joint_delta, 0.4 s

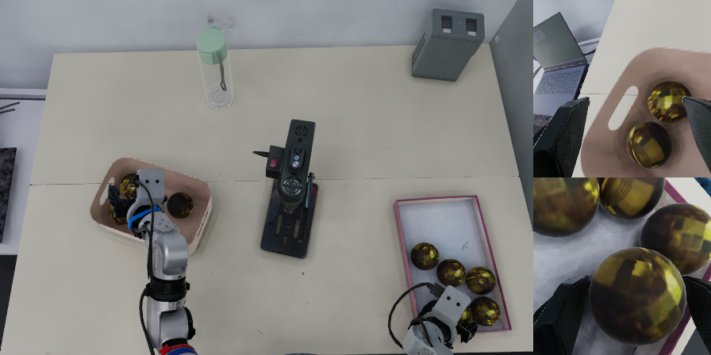R joints 6 -19 -22 -35 54 69 -65, 199 -344 30, 40 -67 -63, -62 -70 35, 68. L joints -51 36 2 8 5 75 5, 418 341 148, 72 54 -44, 28 -80 -53, 67. Camera 55 58 1079, 39 0 -92, 3 -100 1

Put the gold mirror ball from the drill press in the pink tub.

R500500501500498500501479 L500500500500500500500514
